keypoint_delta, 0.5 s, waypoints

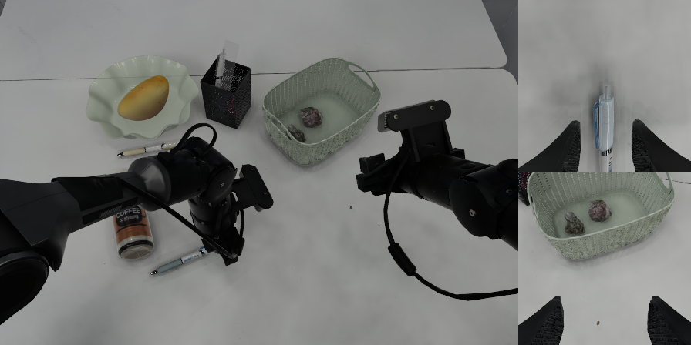R 183 517 328, -20 73 66, 96 0 29, 53. L -69 654 263, -1 100 -1, 42 -1 -91, 32. Camera 695, 0 86 51, 100 0 0

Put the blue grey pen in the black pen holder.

R500500500495500499504500501 L498527497504501498501500507
